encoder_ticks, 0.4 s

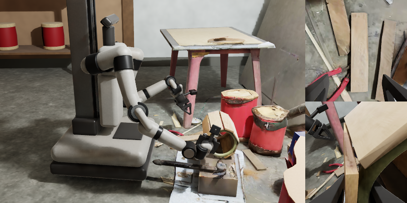R joints -17 19 -18 -54 31 -7 -84, 536 -62 219, 8 100 0, 92 -8 -38, 26. L joints 23 2 22 -137 19 84 15, 425 325 198, 46 21 -86, 41 -91 0, 61. Torso joints 35. Base. Camera 441 -1592 957, -11 93 -34, 99 12 0
1860,2263,1840,1429,2405,1965,1092,26,2306,2068,2300,490,2261,3007,2218,61,35,0,0,2048

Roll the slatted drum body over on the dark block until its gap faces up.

1875,2398,1762,1219,2578,2188,1250,0,2306,2068,2300,490,2261,3007,2218,62,35,0,0,2048
